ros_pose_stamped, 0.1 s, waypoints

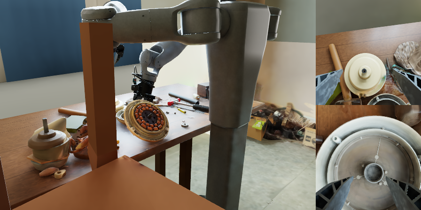R 373 137 45, 3 31 -95, 100 -9 0, 51. L 550 189 253, 53 -9 -84, -18 -98 0, 83. Camera -473 791 418, 71 -64 -30, -67 -74 0
right_pose: {position: {x: 0.3725, y: 0.1368, z: 0.0453}, orientation: {x: -0.729, y: -0.667, z: -0.115, w: 0.106}}
right_gripper: {position: 0.0512}
left_pose: {position: {x: 0.5500, y: 0.1889, z: 0.2527}, orientation: {x: 0.956, y: -0.086, z: 0.279, w: 0.024}}
left_gripper: {position: 0.0826}

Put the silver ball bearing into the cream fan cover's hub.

right_pose: {position: {x: 0.2601, y: 0.0699, z: 0.0650}, orientation: {x: -0.730, y: -0.664, z: -0.118, w: 0.106}}
right_gripper: {position: 0.0510}
